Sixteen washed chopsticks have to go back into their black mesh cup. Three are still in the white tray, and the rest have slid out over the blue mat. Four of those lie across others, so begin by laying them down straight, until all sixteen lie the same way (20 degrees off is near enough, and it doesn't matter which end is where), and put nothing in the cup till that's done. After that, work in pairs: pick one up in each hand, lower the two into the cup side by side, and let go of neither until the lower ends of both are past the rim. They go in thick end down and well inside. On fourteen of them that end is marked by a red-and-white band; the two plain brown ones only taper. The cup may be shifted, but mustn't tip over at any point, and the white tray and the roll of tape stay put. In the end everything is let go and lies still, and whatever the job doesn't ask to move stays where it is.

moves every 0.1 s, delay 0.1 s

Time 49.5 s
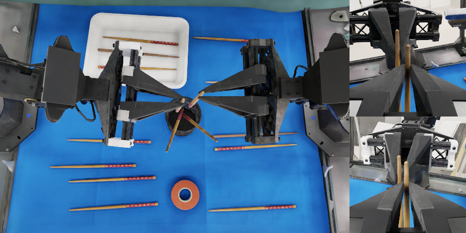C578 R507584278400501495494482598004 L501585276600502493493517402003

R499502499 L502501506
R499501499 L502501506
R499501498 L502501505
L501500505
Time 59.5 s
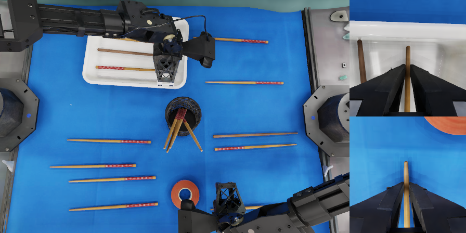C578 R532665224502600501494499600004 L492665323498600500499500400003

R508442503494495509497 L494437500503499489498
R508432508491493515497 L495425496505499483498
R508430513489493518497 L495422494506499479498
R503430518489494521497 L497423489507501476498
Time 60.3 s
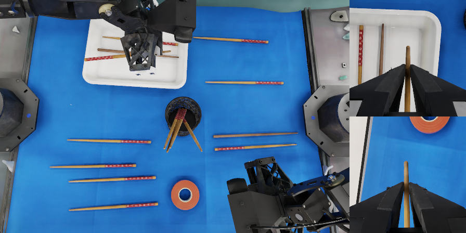C578 R534624234466592480479513597004 L490624316536593510500511401003

R485443538494503524497 L507442474504505476498
R483450538496504524497 L508449472503506476498
R482454538497505524497 L509453472503506477498
R480460538499505524497 L511456471502506476498
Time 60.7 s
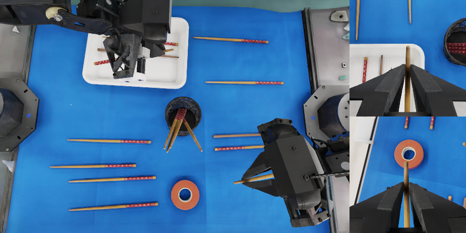C578 R529605247441577475478514597004 L492606307561579512498516401003

R478464537500506523497 L511460470501506476498
R477470536502506523497 L511467469500506477498
R477475534503506523497 L511470471500506477498
R484484522502503516497 L508479481500504484498
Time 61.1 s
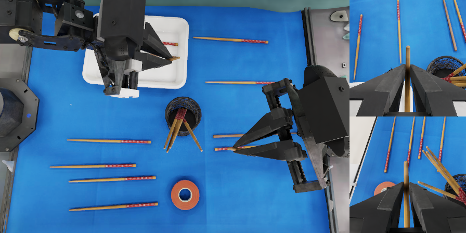C578 R521593260420557480481508598004 L496594296580559507495519402003

R484486521503503516497 L507482482499504483498
R482488523504504517497 L507483480499504482498
R485491518503504514497 L506485484499503485498
R486493517504503514497 L505487482499504486498
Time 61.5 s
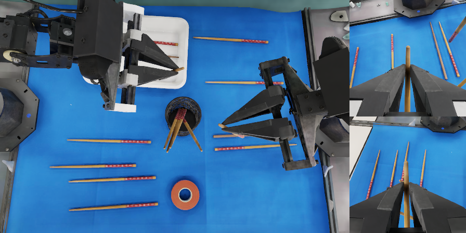C578 R516588268409540486485501599004 L499590289590543503494519402003

R485496515504502514497 L505490484499503485498
R485498516504503513497 L505490486498503485498
R486498514504503512497 L504492486498503486498
R488499511504502511497 L503495489498503488498
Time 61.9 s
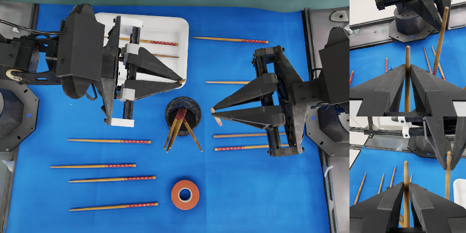C578 R512586272404525489487494599004 L501587284596527499494518402003

R490501509503503510497 L503497491500503489498
R491501509502503508497 L503498492501503491498
R492501508501502507497 L503499492500502492498
R491502508503502510497 L504500493499502489498
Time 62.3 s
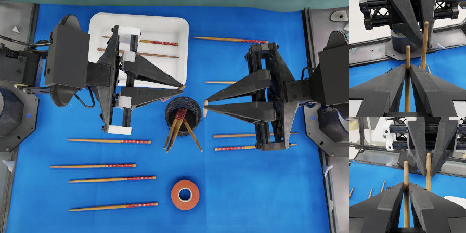C578 R509585275401513492490487599004 L501585281599515496494517402003

R492503508505502513497 L503501492499502486498
R494502505504501510497 L502501495499501490498
R496501504501501505497 L502501498500500495498
R497502503 L502501500
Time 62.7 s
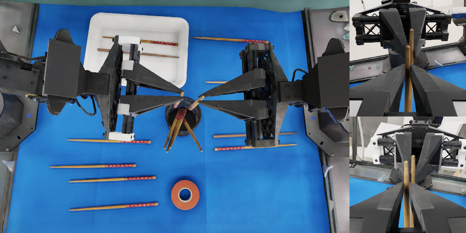C578 R507585277400501493493482598004 L501585278600502494494517402003

R497502502 L502501500
R498502502 L502501499
R498502502 L502500499
R498503501
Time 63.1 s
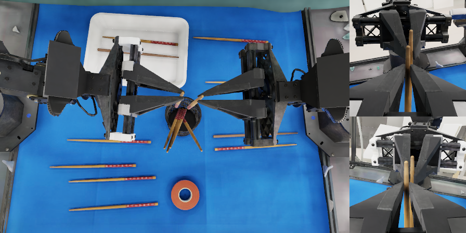C578 R507585277400500493494482598004 L502586278600501494494517402003

R499501501
hold
hold
L501498500
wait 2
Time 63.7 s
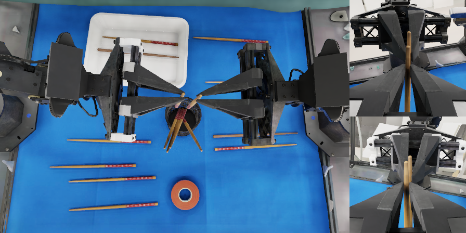C578 R507586277400501494494482598004 L502586278600501494494517402003

L500497500
hold
hold
hold
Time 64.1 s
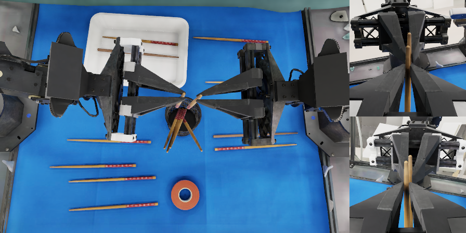C578 R507586277400501494494482598004 L502586278600501494494517402003

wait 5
R500511499502500500497 L500512498502501500498
R500521496503499500497 L500522497503501500498
R501534495505498499497 L500537495505501501498
R502542493507498498497 L499546493506502502498
R502532493505498498497 L498537495504501502498
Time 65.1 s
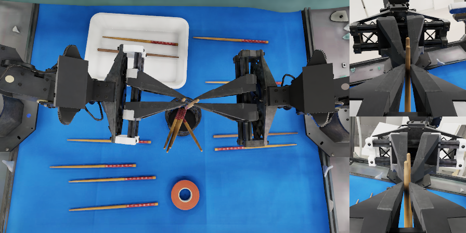C578 R506593277400500494494479598004 L502592277600500493494522403003

R502530492505498499497 L498534496504501502498
R502532492505498499497 L498536496504501502498
R503531493504498499497 L497535495503501502498
R503525493504498498497 L497529496503501502498
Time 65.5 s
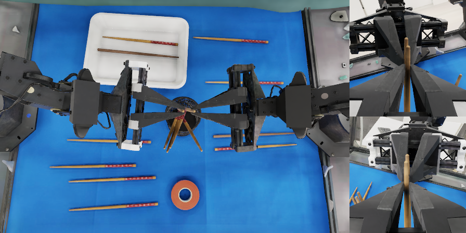C578 R506603276400501492492473596004 L503602276600501492492527404003

R503517495503498499497 L497520498
R503514495 L497516498
R503509495 L497511499
R503506496 L497509500
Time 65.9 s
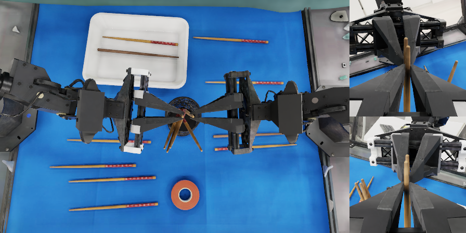C578 R506607275400501491491471595004 L503607275600501492492529405003

R503505496501499499516 L497509500500500502517
R503505497501499498516 L497507500500500501517
R503505496501499498512 L496508500500500502513
R503503497 L497505500
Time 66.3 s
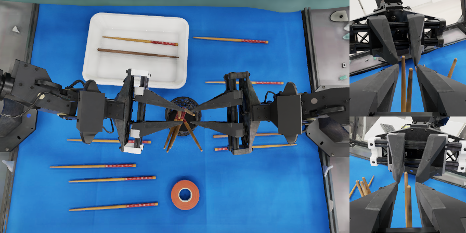C578 R506608275400502491491471595017 L502608275600502492492529405018

R502500498 L499504500
L499503500
hold
R507491499 L493492498
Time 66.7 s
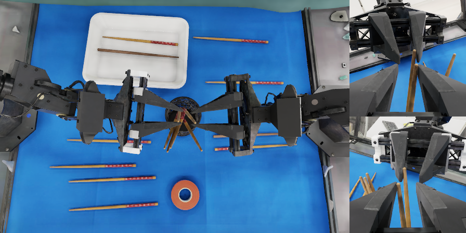C578 R506609274400503491490471595018 L502609275600503492491529405019

R514484497 L486485497
R515486497500500498500 L483482496504501501500
R512491498500500495500 L485486497508502503500
R513497504501501491500 L480493495514503507500
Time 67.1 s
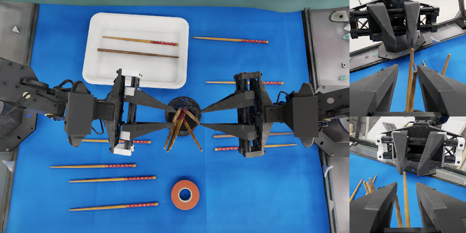C578 R510605274401504491490470595018 L498606274599505491490531406019

R516499509501502489500 L474495494518504510500
R516504514501504488510 L468498491519506511510
R515510520501505487510 L466502490518507511510
R513514523501506487505 L466507491518508510506
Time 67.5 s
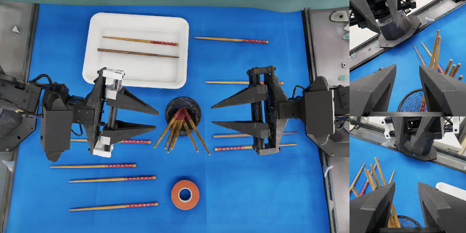C578 R516604276402516492488470595025 L489605272597519489480549415025

R511515524501507487500 L467508491518509510500
R510517522500507487500 L468511490518510510500
R509517521499506487500 L469512490518510510500
R507515522499506488500 L470513490518511510500
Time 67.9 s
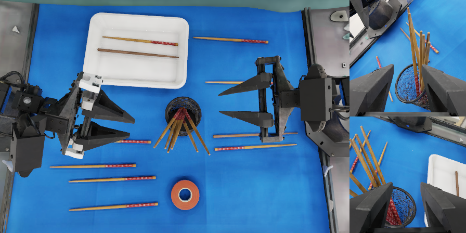C578 R520610283405532499489470595028 L477608268592535484464564432028

R505515522500507488500 L471514491518512510500
R503513521500507488500 L471514491517513509500
R503513520499507488500 L472516492517513510500
R502513519499507488500 L472516491515513510500
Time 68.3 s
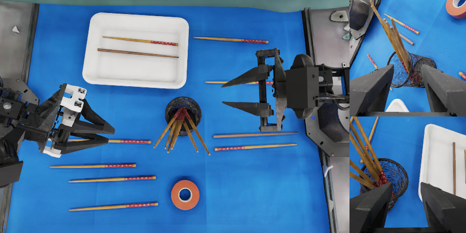C578 R523616289411546505491471595028 L467613265585549480448573455028

R501514519499507488500 L473517491514513510500
R501514519499507488500 L473518490514514509500
R501514520500506488500 L474517491515515509500
R501514519500505488500 L475518492515516509500
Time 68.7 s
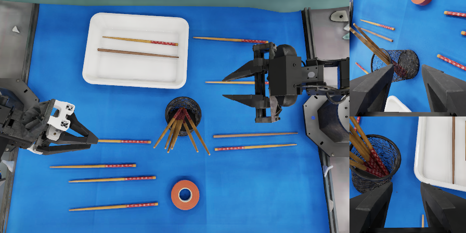C578 R525622295420559510493475597028 L457618262576561477435573480028

R501515519499506488500 L476518492515516509500
R500515518498505488500 L476519492514516509500
R500515517498505488500 L475519492514517508500
R500514517497506488500 L477518493513517508500
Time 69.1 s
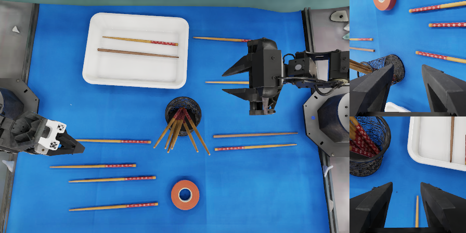C578 R527628300430570513494476597028 L448624259564572475427568508028

R500514516497505488500 L477519493513517508500
R500514516497505488500 L478520493513517508500
R500514516497505488500 L477520493513518508500
R500515515497505489500 L478520494513518508500
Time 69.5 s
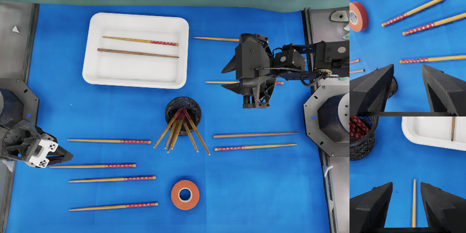C578 R528634304442580514496480598028 L441629256553581474427559535028

R500515515497504489500 L479520494513518508500
R499514514497504489500 L479522494513519508500
R499514514497504488500 L480521494512519508500
R499514513496504488500 L481521495512519508500
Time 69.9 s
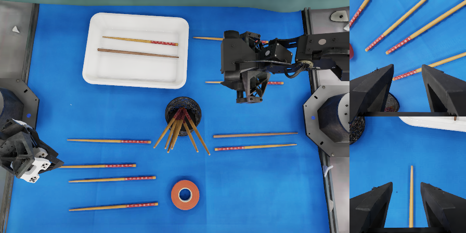C578 R529640308455588513497484599028 L434635254541588476435547560028

R500514513496503489500 L482522496512519508500
R500514512496503489500 L482522496512520508500
R500514511496503489500 L483522497512520508500
R499514510496503488500 L484522497511519508500
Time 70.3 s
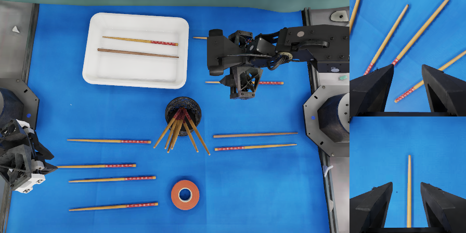C578 R529645311469595510498488599028 L428642252529594480449533580028

R499514510496503489500 L484523497511519509500
R499514509496502489500 L485523498511519509500
R499513509496502489500 L487522498512520509500
R499513507496502489500 L490522498511519509500
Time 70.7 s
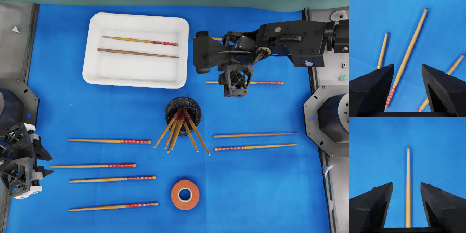C578 R530651313483598506498493600028 L423649251516598487469518593028

R500513507496501489500 L493520498511519509500
R499511506496501490500 L496516499510517508500
R499508505496501491500 L498512499509515508500
R499512504497501494500 L499516500506509506500
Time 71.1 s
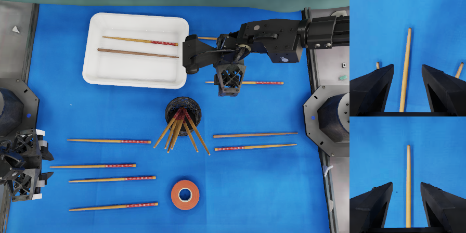C578 R530656313497600502498498600028 L420656251504600496490504599028

R498515505 L500519500503504503500
R499514504 L501517500
R498512504 L499516501
R500511504 L497515502
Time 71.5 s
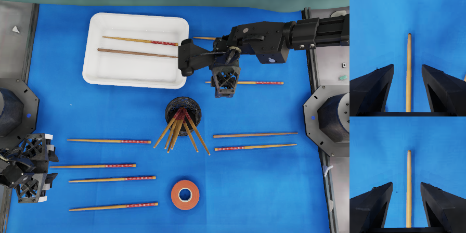C578 R530661314500600500498500600028 L421661250502600499496501600028

R502512503 L496514504
R502508503 L496510504
R502507503 L496509503
R502508503 L496510503
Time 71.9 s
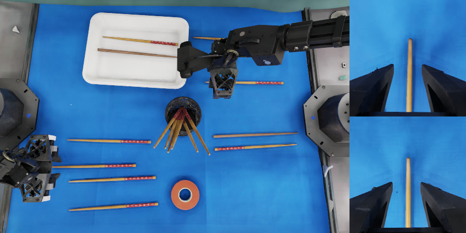C578 R529664314500600500498500600028 L421664250502600498496502600028

R502507503 L496509504
R502506502 L497507504
R501506500 L498506504
R501504501 L498505504
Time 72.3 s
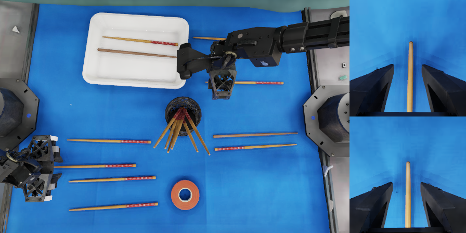C578 R529666314500600500498500600028 L421666249502600498496502600028

R501502501 L497504504
R501501501 L498503504
R502501502 L497503504
R501500502 L497503504
L497502504
L498502504
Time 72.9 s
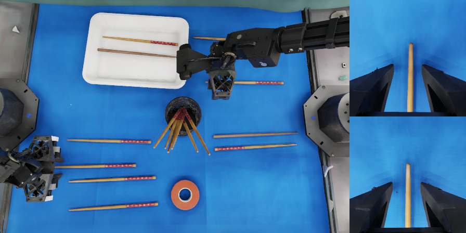C578 R529667314500600500498500600028 L421667249501600499497501600028

L498501503
L498501503
L497502503
L499501502
hold
hold
L499501502
L499501502
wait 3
R500500500500500500486 L500500501500500500486
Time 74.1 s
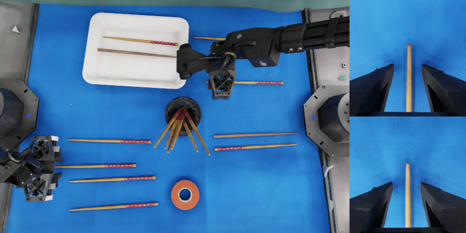C578 R529667314500600500499500600028 L421667250501600499497501600028

R500499500500500500486 L500499501500499500486
R501499500500500500477 L500499500500499500477
R500499499500500500484 L499500498499500500484
L500498496499501500495
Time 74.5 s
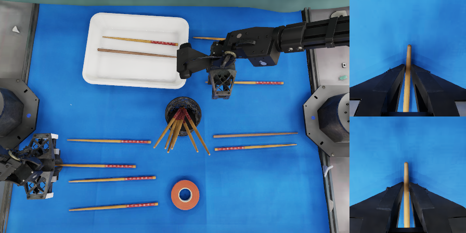C578 R529667314501600500499500600004 L421667251500600501496499600004

L500498496
L500498496
L501498497
R499494499 L501491496
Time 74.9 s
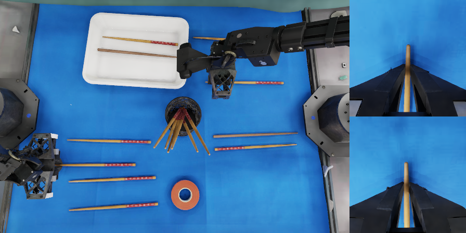C578 R529667314501600500499500600004 L420667251500600501496499600004

R500489499 L501484497
R498477499502500503497 L505469496497496497497
R495465499503500507497 L510458495495491495497
R494459498504500510497 L515451497493485493497
